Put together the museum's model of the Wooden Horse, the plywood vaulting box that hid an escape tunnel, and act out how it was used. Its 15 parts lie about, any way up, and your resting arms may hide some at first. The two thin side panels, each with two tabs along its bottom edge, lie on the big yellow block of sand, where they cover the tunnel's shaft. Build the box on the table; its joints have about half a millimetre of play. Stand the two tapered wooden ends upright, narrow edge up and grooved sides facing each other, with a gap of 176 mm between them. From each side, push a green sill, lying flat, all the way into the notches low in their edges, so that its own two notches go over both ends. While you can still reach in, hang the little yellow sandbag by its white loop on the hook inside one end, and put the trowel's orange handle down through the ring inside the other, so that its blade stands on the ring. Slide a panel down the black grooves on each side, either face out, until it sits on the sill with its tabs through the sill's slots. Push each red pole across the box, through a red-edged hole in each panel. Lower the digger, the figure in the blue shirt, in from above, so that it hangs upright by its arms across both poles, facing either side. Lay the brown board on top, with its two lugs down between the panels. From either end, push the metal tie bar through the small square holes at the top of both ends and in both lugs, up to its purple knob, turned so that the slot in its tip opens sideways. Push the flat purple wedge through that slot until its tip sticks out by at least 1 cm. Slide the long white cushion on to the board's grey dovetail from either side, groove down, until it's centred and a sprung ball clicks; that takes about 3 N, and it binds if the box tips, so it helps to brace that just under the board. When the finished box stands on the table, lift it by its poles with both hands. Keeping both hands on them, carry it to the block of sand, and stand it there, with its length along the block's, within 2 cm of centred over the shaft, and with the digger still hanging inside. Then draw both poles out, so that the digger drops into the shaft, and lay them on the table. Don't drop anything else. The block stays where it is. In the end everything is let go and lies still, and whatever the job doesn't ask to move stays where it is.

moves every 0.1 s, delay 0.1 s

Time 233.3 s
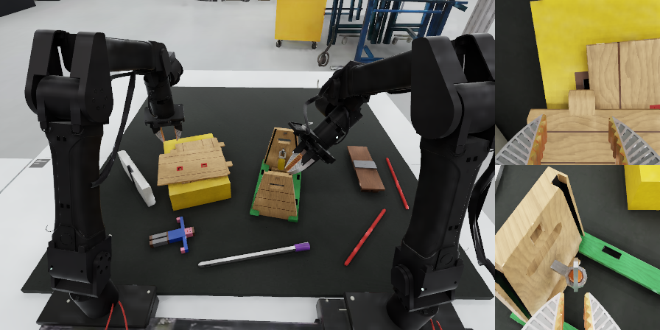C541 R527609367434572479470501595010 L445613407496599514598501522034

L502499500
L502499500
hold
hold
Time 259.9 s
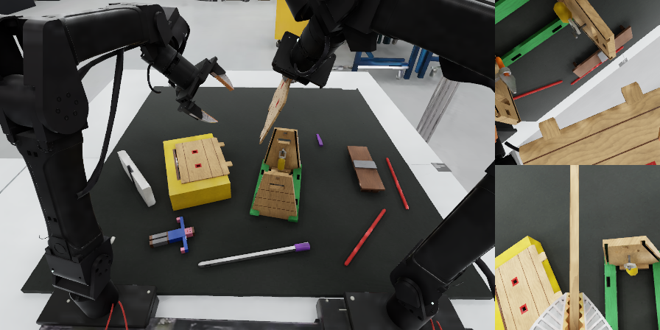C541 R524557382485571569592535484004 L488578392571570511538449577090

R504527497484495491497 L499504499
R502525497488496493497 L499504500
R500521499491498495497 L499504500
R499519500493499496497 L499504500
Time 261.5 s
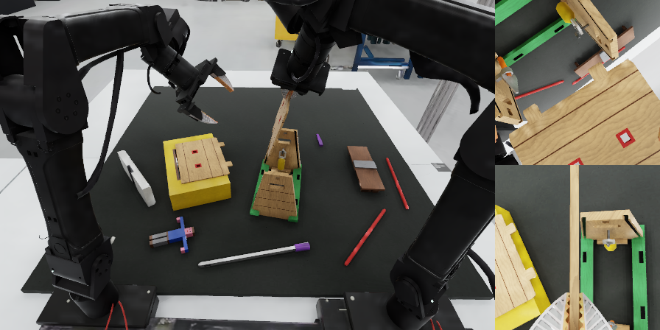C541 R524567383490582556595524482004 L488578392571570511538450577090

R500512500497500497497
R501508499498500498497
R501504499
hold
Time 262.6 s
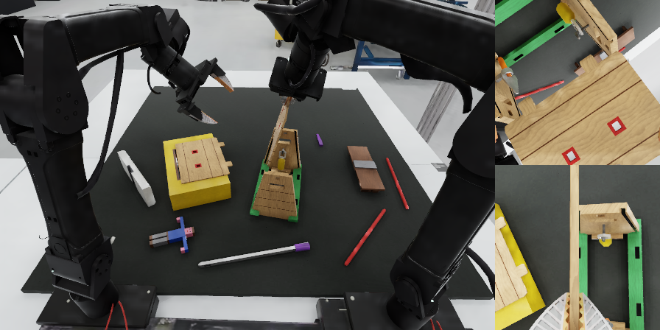C541 R524571383492584553596521481004 L488578392570570511538450577090

R498506502
R498504502
R498502501
R498499501
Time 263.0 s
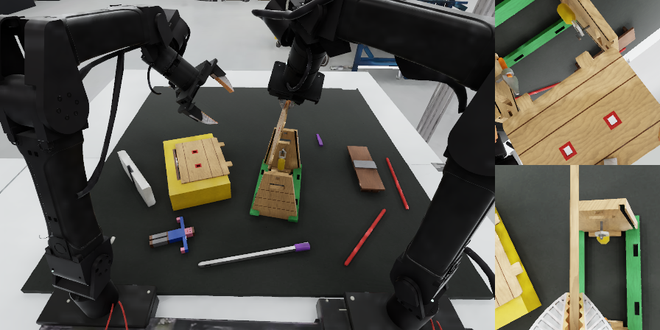C541 R524573383493585552596520481004 L488579392570570510539450578090

R498499501
R498498501
R498498501
R498498501
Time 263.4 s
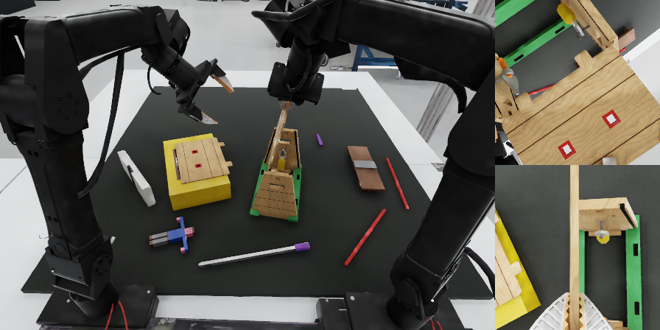C541 R524574383493585552596520481004 L488579392570570510539450578090

R499498501
hold
hold
hold
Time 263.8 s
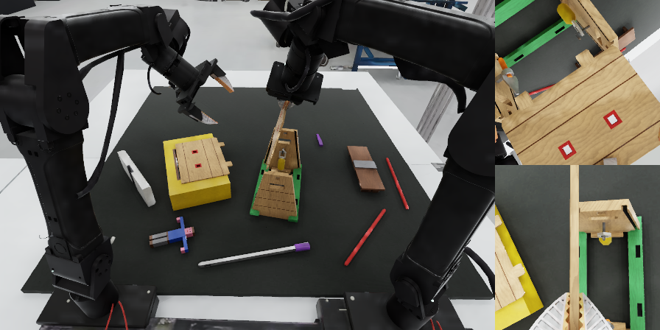C541 R523573383493585553596520480004 L488579392570570510539450578090

hold
R500501500
R499502501
R498504501
R498506501
R498508501
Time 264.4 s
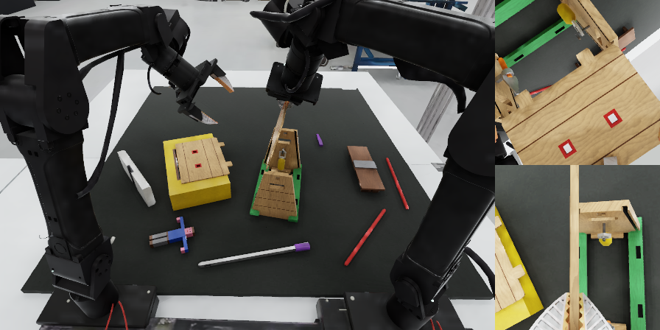C541 R523574384493585553596520480004 L487579392570570510539450578090

R498508501
R499505501
R499503500
hold
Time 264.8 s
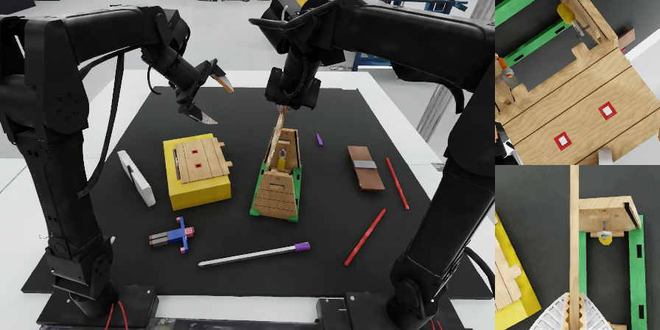C541 R523577384493585552596520480004 L487579392570570510539450578090

hold
hold
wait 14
R499501500501500500509
R497503501
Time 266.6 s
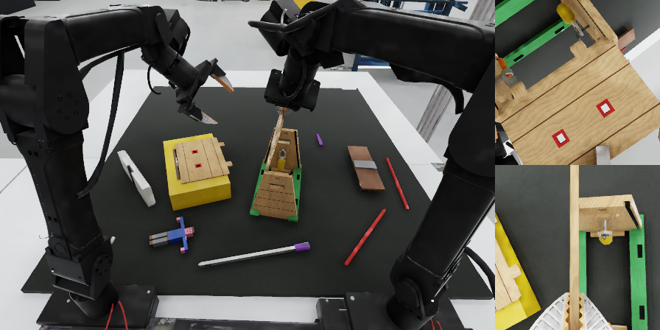C541 R523577384493585553596520480004 L488578392570570510539450577090

R497506501
R497508502
R497507503
R498505502500501499500
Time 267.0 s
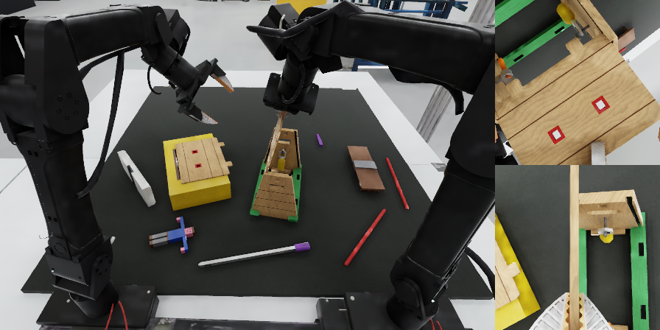C541 R522579383493585552596520480004 L488578392570570510539450577090

R498504502
R498503502
R499503502
R499503502
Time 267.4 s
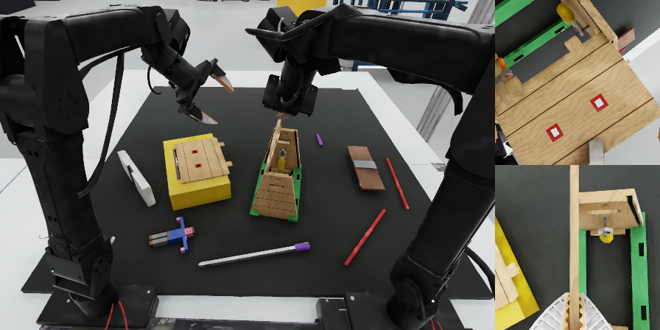C541 R522580383494585553596519480004 L488578392570570510539450577090

R499504502
R499503502
R499503502
R499503502
R499503502
R499503502
R499503502
R499503502
R499503502
R499503501
R499502501
hold
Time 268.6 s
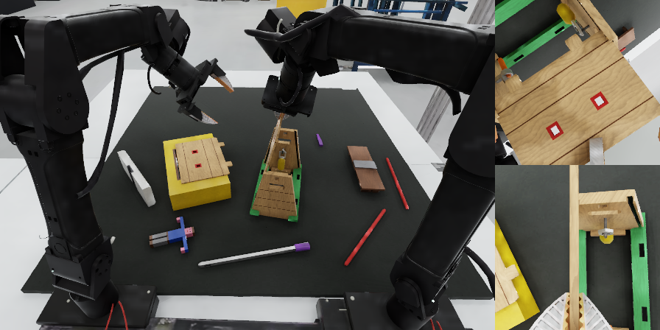C541 R522580383494585553596519479004 L488578392570570510539450577090

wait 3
R499502500
R498505501501499501500
R497506501
R497509501
R497508501
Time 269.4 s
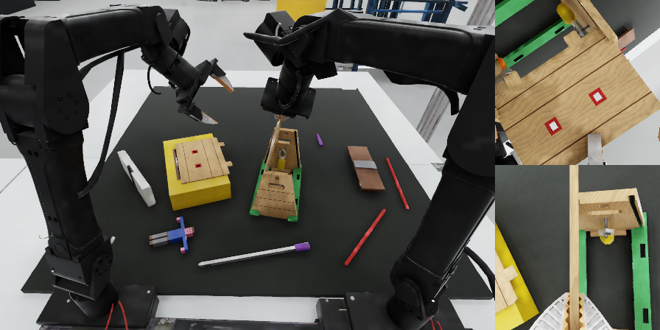C541 R521582384495585553596519479004 L488578392570570510539450577090

R496509501
R496508501
R496508501
R497508502
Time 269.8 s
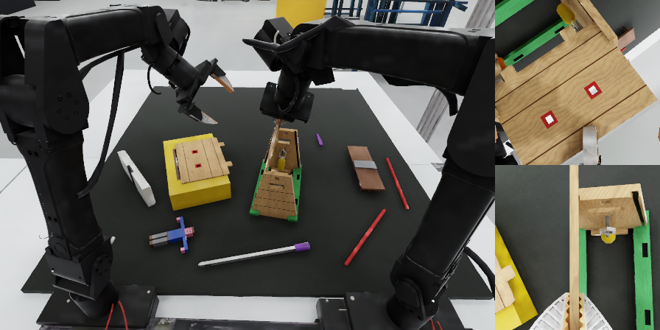C541 R521584384495585553596519480004 L488578392570570510539450577090

R496510501
R496509501
R496510501
R496510502
